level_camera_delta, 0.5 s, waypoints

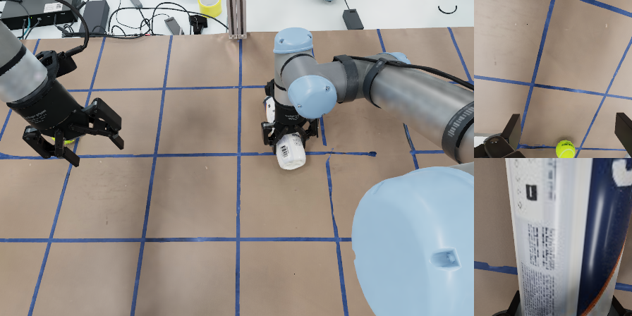R 111 740 386, 5 96 -28, 98 0 19, 74. L -277 504 256, 25 95 -18, 94 -19 27, 88. Camera 774, -4 90 44, 100 4 0

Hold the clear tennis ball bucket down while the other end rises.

R351497353497436499460 L456591455464450481500
